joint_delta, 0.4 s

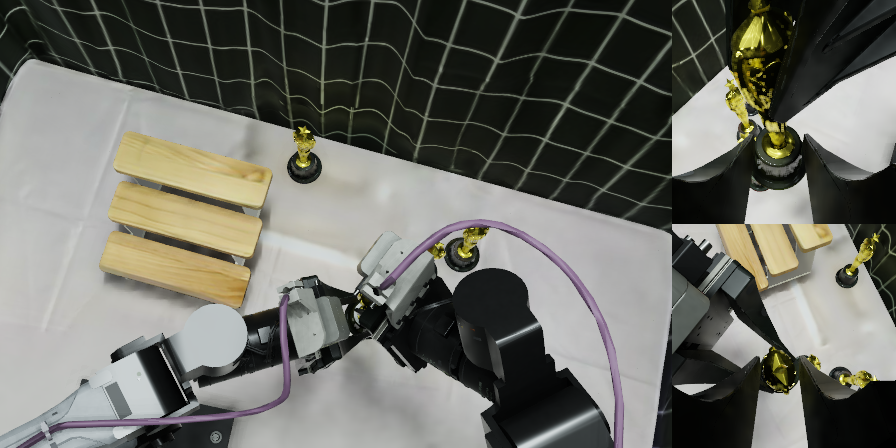R joints 38 54 65 -44 -23 -14, 176 -16 282, 35 79 -51, 91 -42 -1, 29. L joints -49 39 25 3 12 2, 170 -13 210, 48 -86 -17, -87 -49 0, 36. Camera 55 -5 1057, 24 5 -97, 21 -98 0

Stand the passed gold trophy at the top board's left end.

R500500500500500500515 L501500498498501501464
